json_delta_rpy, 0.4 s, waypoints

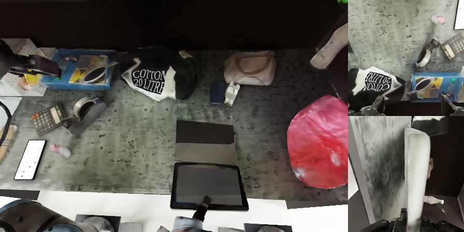R 138 -82 86, 85 -50 -18, 20 0 98, 16. L 378 356 429, 48 0 -88, 2 100 1, 87. Camera 85 14 774, 48 4 -88, 5 -100 -2

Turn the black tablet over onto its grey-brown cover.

{"right": {"position": {"x": 23.8, "y": 18.6, "z": 118.2}, "rotation": {"roll": 1.4, "pitch": 19.4, "yaw": -13.5}, "grip": 0.00}, "left": {"position": {"x": 0.0, "y": 0.0, "z": 0.1}}}
